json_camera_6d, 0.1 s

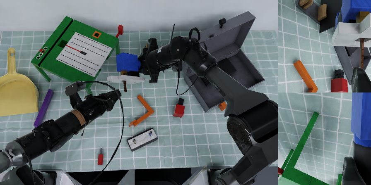R 9 -95 779, -51 9 85, 2 99 -10, 38. L -78 6 690, 62 -45 64, 65 -17 -74, 23. Camera 847, 3 -37 -93
{"right": {"position": [0.009, -0.095, 0.779], "rotation": [0.858, 0.035, 0.513, 0.019, 0.995, -0.099], "gripper": 0.038}, "left": {"position": [-0.078, 0.006, 0.690], "rotation": [-0.440, -0.879, -0.183, 0.646, -0.169, -0.744], "gripper": 0.023}}

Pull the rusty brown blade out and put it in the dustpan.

{"right": {"position": [0.009, -0.095, 0.779], "rotation": [0.858, 0.035, 0.513, 0.019, 0.995, -0.099], "gripper": 0.000}, "left": {"position": [-0.068, 0.002, 0.701], "rotation": [-0.448, -0.868, -0.213, 0.634, -0.140, -0.761], "gripper": 0.022}}
